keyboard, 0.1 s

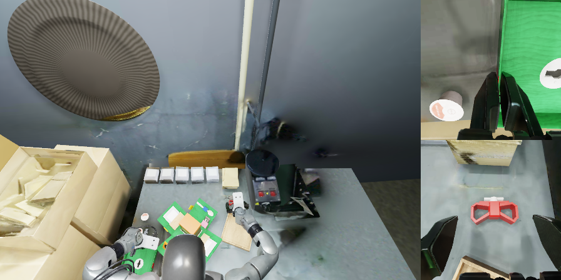R 149 1025 448, -2 70 71, 100 -1 4, 81. L -312 1051 239, 2 100 -2, -13 -2 -99, 3. Camera 1071, 1 75 66, 100 -1 0

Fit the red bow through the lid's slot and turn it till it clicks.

L> x3
